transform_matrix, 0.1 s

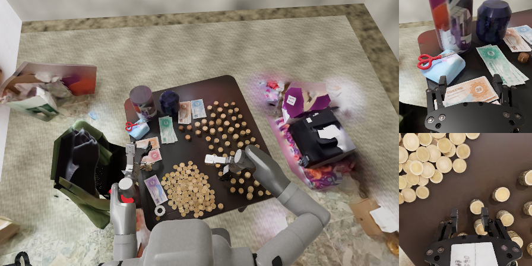R 409 -163 55, 8 33 -94, 97 -24 0, 35. L 573 229 110, 96 -13 -24, -14 -99 0, 70. Camera 18 -40 1238, 47 -2 -88, -5 -100 -1
right matrix: 0.227 0.971 0.080 0.409 0.912 -0.241 0.331 -0.163 0.340 -0.002 -0.940 0.055; gripper: 0.035
left matrix: 0.242 -0.136 0.961 0.573 -0.030 -0.991 -0.132 0.229 0.970 0.003 -0.243 0.110; gripper: 0.070

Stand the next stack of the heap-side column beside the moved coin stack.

right matrix: 0.225 0.971 0.083 0.417 0.913 -0.239 0.330 -0.164 0.340 0.001 -0.940 0.055; gripper: 0.036
